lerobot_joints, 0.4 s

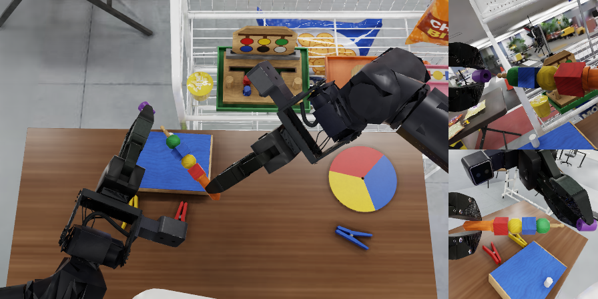R joints -72 -39 76 -86 -103 70 20, 365 3 186, -29 74 -61, 53 -41 -75, 16. L joints -36 56 -86 -130 -77 60 -31, 489 121 219, 93 -22 -28, -16 45 -88, 20. Camera 148 -12 1070, 31 0 -95, -2 -100 0
{"right_j1.pos": -71.7, "right_j2.pos": -39.0, "right_j3.pos": 76.3, "right_j4.pos": -85.8, "right_j5.pos": -103.1, "right_j6.pos": 70.2, "right_j7.pos": 19.8, "right_grip.pos": 17, "left_j1.pos": -35.9, "left_j2.pos": 55.9, "left_j3.pos": -85.8, "left_j4.pos": -130.4, "left_j5.pos": -77.4, "left_j6.pos": 59.8, "left_j7.pos": -31.3, "left_grip.pos": 21}

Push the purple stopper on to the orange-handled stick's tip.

{"right_j1.pos": -72.0, "right_j2.pos": -39.0, "right_j3.pos": 76.8, "right_j4.pos": -85.8, "right_j5.pos": -103.3, "right_j6.pos": 69.9, "right_j7.pos": 19.8, "right_grip.pos": 0, "left_j1.pos": -35.5, "left_j2.pos": 54.2, "left_j3.pos": -87.6, "left_j4.pos": -128.4, "left_j5.pos": -83.1, "left_j6.pos": 61.0, "left_j7.pos": -33.3, "left_grip.pos": 0}
